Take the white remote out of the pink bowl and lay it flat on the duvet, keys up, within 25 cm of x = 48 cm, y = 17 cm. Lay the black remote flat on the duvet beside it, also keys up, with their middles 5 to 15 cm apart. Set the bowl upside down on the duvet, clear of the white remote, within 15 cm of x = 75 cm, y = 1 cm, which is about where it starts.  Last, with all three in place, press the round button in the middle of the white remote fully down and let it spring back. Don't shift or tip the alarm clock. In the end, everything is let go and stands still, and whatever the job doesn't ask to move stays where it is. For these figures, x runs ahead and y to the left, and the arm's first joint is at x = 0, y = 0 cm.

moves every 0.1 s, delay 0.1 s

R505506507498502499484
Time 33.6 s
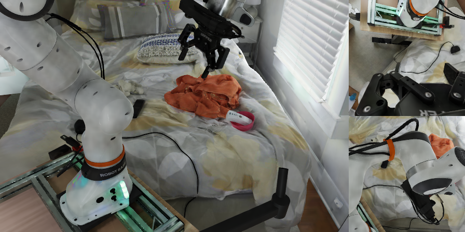C534 R511590438461592500432471567088e432519386

R510512515497505497484
R518520525495508496487
R522526532494510494500
R524530536493512494500
R517522528495509496500
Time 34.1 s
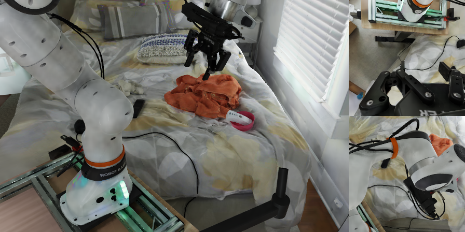C534 R516595443465594498435477573072e435518389

R517522529496509497500
R520522531497510496500
R523524536496512495500
R517518529497509496500
R518519531497509496500
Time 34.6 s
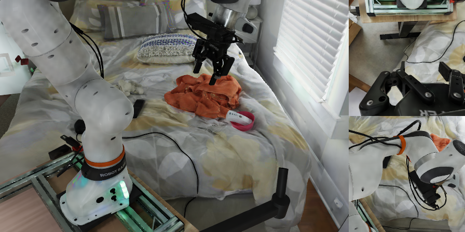C534 R523605453470595495442486580072e442515397

R521519533498510496500
R525521537497512495500
R520515530498509496500
R521517532498509497500
R523519534498509496500
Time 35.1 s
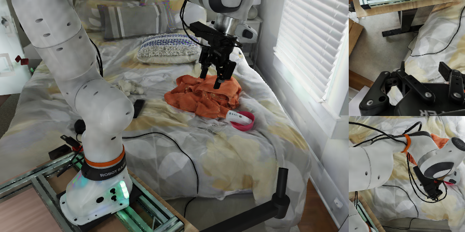C534 R529613462476597493450493586072e449514404

R526522538498511495500
R521516531499508497500
R521518532499508497500
R523519534499509497500
R526522539499511496500
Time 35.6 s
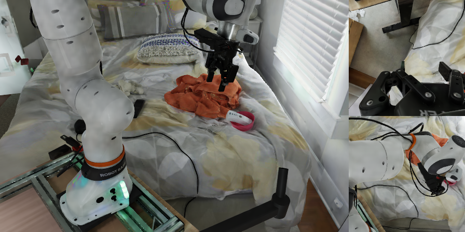C534 R537621472481598492458499591072e457514412

R521517532499508497500
R521519534499508497500
R523520535500509497500
R527523539500510496500
R521518531500508498500
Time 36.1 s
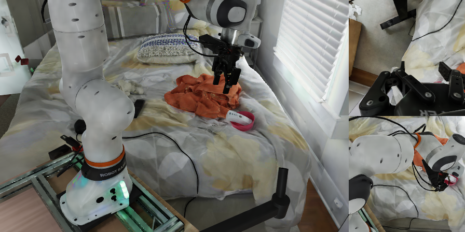C534 R543629481484598492466502594072e464516420

R522520533500508498500
R524521535501509498500
R526524539501510497500
R520519532501508498500
R521521534501509498500
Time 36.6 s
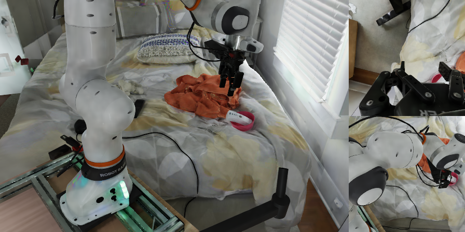C534 R550637490488599493475504597072e472520428

R523522536502510498500
R526524540502511497500
R521519532502508498500
R521521534502508499500
R523522536503509499500
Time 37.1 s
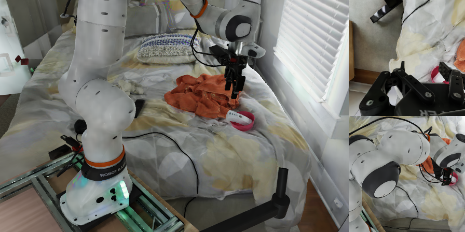C534 R557645500490599494484504599072e480525436

R526524540503511498500
R521520533503508499500
R522522534503509499500
R523523536503510499500
R526525540503511499500
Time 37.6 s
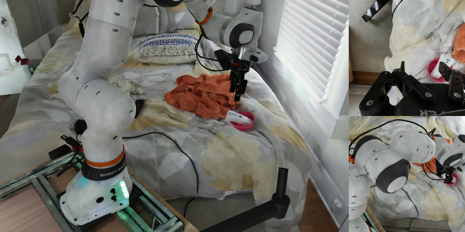C534 R564653510492600497495502600072e487532444

R521520533503508499500
R522522535503509500500
R524524537504510500500
R527526541505511499500
R522521534504509499500
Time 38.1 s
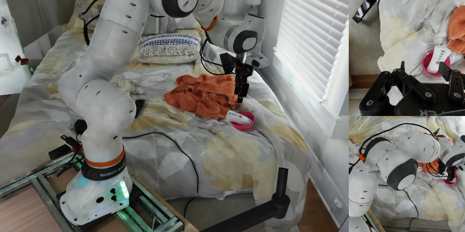C534 R571661520493600501505499600072e493541451

R522524534504510500500
R523525536504511500500
R525526538505511500500
R522523533504509500500
R519524528504508500500
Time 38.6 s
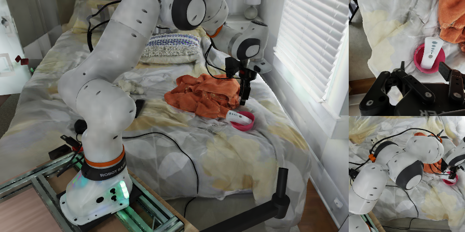C534 R577668528494600504515496599072e498550456

R516523523503507501500
R514521520503506501500
R513518518503505501500
R512515516503505500500
R511513514503505500500
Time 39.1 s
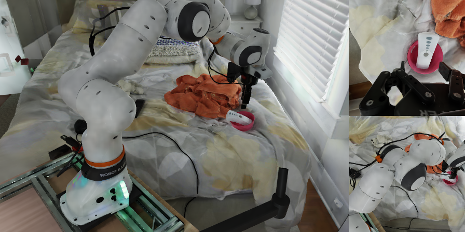C534 R581676533494600506521495598072e501559460

R510511512503504500500
R509510511503504501500
R509509511503504501500
R509509511503504501500
R507507510503503500500
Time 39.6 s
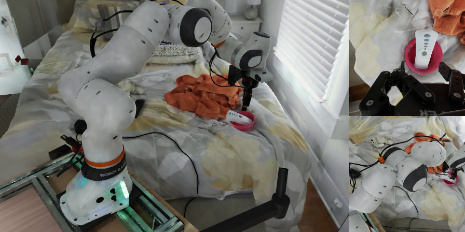C534 R583680535494600507523494597072e503563461

R506505509502503500500
R504503508502502501500
R504501508502502501500
R503501507502502501500
R503501507502502501500
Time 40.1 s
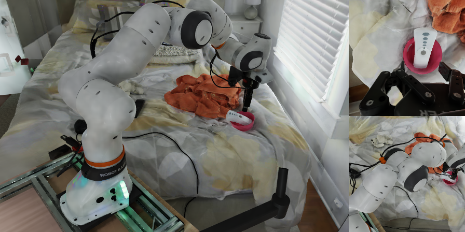C534 R584681536495600508524493597072e504565462

R502501505
R501501503
hold
hold
hold
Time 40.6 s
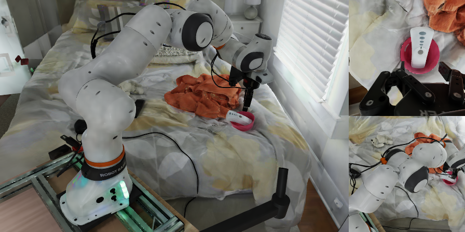C534 R585681537494599510526492596072e504566462

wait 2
R496506502500500500500
R494512504501501500500
R489525509503502499500
R488533512504502498500
R489534512505502497500
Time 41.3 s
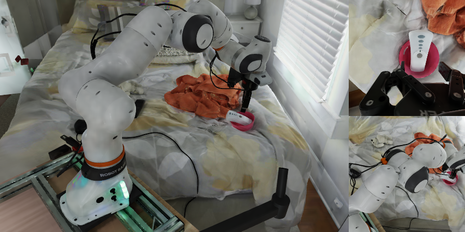C534 R583685539493599512527491596072e504568462

R491533508503502497500
R494528505502501497500
R496522503
R498514503
R500511503
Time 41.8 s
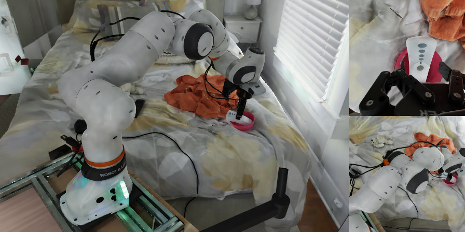C534 R580696542494599515529488595072e505573464

R501510503
R502510504
R502511504
R503511505
R503512505
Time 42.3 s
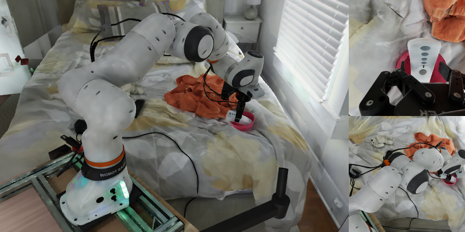C534 R579700542494599515529488595072e505576465

R503510505
R503507505
R503504505
R503502505
R503501504
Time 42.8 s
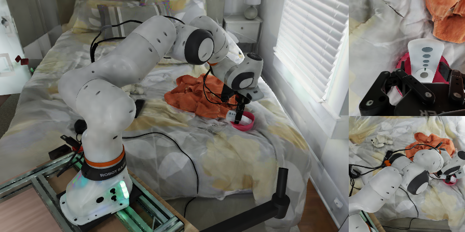C534 R579702543494599515529488595072e506577465

R502501503
hold
hold
R501500498
R501500497
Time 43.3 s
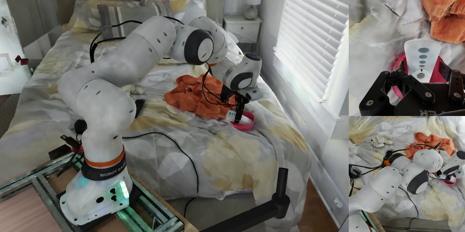C534 R580702544496599516528486595072e505578466

R501500498
hold
hold
hold
hold
R499500499500500501460
